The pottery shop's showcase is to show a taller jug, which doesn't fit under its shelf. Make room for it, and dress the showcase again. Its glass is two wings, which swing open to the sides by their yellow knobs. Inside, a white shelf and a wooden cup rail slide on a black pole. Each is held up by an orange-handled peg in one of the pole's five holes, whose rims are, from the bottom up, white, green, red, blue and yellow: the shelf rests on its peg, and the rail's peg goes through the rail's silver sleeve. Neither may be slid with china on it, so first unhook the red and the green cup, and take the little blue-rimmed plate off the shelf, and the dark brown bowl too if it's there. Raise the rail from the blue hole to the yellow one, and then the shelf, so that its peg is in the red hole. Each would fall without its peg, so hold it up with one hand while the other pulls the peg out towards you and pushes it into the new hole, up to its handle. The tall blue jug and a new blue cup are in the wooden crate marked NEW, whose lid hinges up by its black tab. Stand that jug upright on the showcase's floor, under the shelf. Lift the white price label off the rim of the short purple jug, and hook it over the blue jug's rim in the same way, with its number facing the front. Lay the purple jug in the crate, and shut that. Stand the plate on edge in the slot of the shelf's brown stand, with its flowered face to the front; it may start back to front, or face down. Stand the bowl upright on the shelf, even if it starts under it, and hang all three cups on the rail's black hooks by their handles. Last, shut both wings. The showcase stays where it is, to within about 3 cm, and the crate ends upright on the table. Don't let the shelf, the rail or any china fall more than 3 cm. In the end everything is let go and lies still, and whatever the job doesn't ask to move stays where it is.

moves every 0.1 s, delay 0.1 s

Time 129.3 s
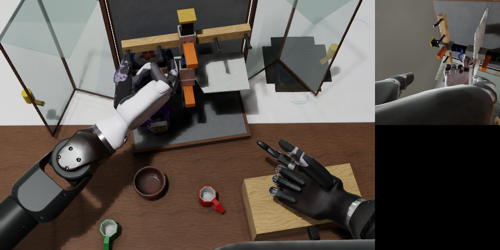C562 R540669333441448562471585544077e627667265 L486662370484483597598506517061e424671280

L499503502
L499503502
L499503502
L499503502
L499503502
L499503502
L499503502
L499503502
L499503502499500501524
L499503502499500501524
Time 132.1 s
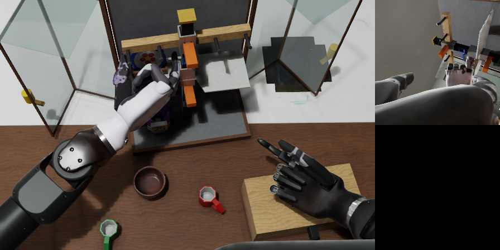C562 R540667333438444555475581554077e627668265 L486662368484485598598508518074e423671279

R497505498516498492500 L494486482
R497504498516498493500 L495492489
R497504498516498493500 L496496497
R498505498516497492500 L497498500
R498504499516497492500 L498498501
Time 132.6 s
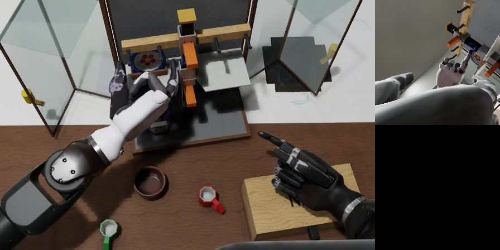C562 R538668332427440534483563576077e626670265 L485659363484485598598509517074e419670277

R498504500516497492500 L498498501
R497503499517497492500e495507499 L498498500
R497503499517497491500e495507499 L498499500
R497503500516497492500
R498504499516496491500
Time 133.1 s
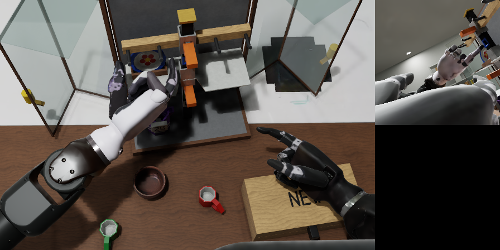C562 R537669331417446511487538591077e624671265 L485659363484485598598508517074e419670277

R498503499516496491500
R497502500516496490500
R496502500516496490500e494506501
R496501499516495490500e493508500
R497502499516496491500
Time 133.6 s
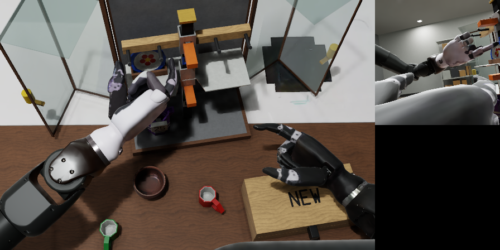C562 R535670330408462490485511598077e623671267 L485659363484485598598508518074e419670277

R497504499516497491500
R496503499516496491500
R495502499516495490500
R495502499516495490500e493505503
R494502498516496490500e493507502
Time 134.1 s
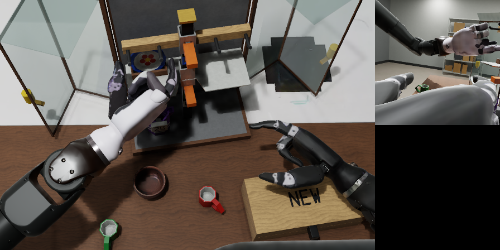C562 R533673328404485475477485596077e621672268 L485659363484485598598508518074e419670276

R495501500516497491500
R495503498515496489500
R495502499515496489500
R494501498516496489500e495502504
R494503498516496488500e495503503
